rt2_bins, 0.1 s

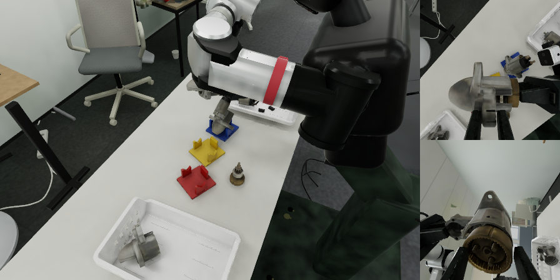R 375 -91 307, 66 70 26, 17 20 -96, 55. L 402 -50 417, 32 -10 -94, -67 -73 -16, 17. Camera 41 691 913, 31 -61 -73, -89 -45 0

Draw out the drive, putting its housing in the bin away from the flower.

0 127 128 128 124 130 128 98 129 129 128 125 131 129 253
